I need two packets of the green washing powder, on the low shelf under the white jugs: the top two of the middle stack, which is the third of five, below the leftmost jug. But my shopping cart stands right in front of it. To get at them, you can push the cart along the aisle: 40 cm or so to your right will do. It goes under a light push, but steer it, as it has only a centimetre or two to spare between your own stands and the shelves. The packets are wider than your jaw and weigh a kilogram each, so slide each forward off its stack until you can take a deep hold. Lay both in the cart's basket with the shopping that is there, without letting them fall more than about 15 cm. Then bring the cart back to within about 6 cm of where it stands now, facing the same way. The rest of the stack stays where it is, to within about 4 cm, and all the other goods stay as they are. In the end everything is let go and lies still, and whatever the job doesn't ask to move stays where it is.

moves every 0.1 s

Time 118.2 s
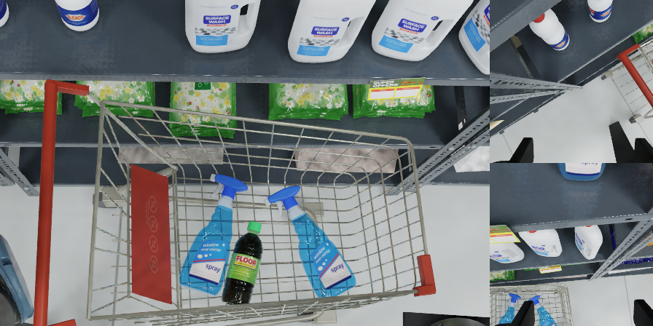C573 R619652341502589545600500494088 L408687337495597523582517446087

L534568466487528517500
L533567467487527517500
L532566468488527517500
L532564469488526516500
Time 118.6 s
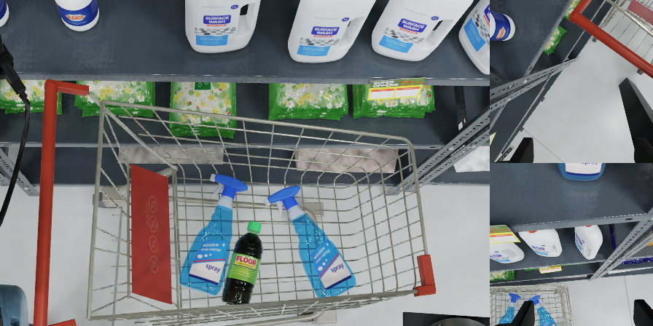C573 R619652341502589545600500494088 L420710326480597511555520419087

L532564468488526516500
L532565468487527517500
L532565468487527517500
L528559472489524515500
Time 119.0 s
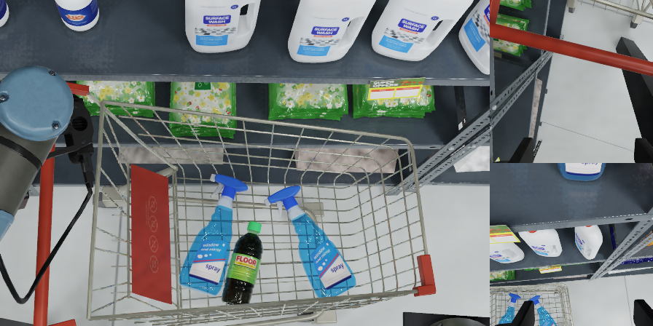C573 R619652341502589545600500494088 L432734315464593504521513403087

L525550475490520513500
L517534483494514509500
L512523489495509506500
L505509496499504502500
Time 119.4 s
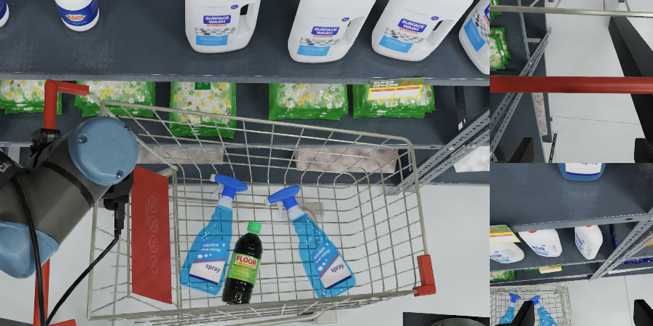C573 R619652341502589545600500494088 L438746309455589503504506400087

L502504498
hold
hold
hold
L497507501
